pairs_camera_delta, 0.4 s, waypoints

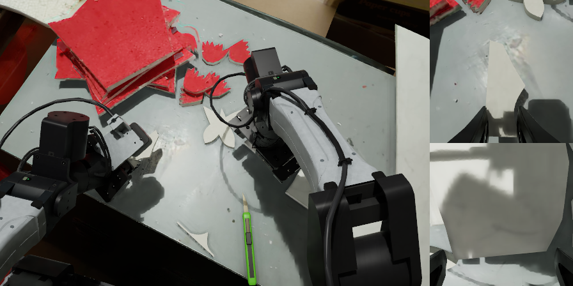R 93 17 808, -1 34 94, 64 72 -26, 98. L -157 29 779, 41 -15 90, 67 72 -18, 29. Camera 800, 0 -35 -94

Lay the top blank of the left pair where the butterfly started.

R: position x=-2 y=+2 z=+10 rotation rx=-1.6 ry=+0.1 rz=+0.0 grip=+1 | L: position x=+29 y=+78 z=+0 rotation rx=-1.3 ry=+6.2 rz=+21.2 grip=-18
